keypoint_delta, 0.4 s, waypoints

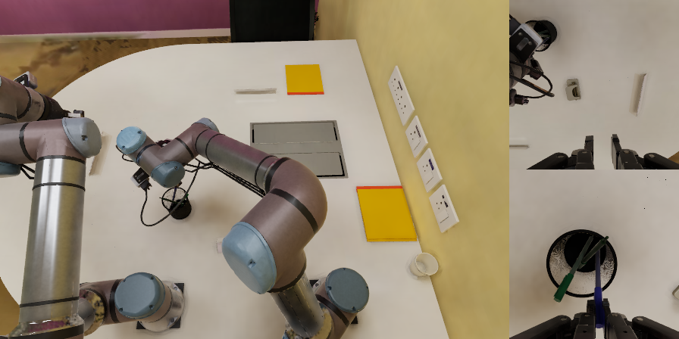R -295 933 531, 14 98 14, -68 0 73, 9. L -498 627 542, -1 88 48, -100 0 -1, 21. Camera 1080, -2 85 53, 100 2 0

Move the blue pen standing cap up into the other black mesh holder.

R497513495494499505506500492 L500500500496500500505500500
